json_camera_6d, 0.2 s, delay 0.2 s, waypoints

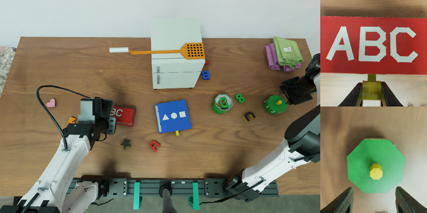R 543 -38 759, 17 30 94, 28 90 -33, 41. L -214 62 736, 4 -6 100, 99 13 -3, 18. Camera 794, 1 -34 -94
{"right": {"position": [0.543, -0.038, 0.759], "rotation": [0.944, -0.322, -0.068, 0.282, 0.899, -0.335], "gripper": 0.041}, "left": {"position": [-0.214, 0.062, 0.736], "rotation": [0.123, -0.990, -0.064, 0.991, 0.126, -0.035], "gripper": 0.018}}

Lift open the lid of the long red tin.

{"right": {"position": [0.543, -0.038, 0.760], "rotation": [0.944, -0.324, -0.066, 0.284, 0.898, -0.337], "gripper": 0.042}, "left": {"position": [-0.209, 0.010, 0.720], "rotation": [0.130, -0.985, -0.112, 0.990, 0.135, -0.040], "gripper": 0.005}}
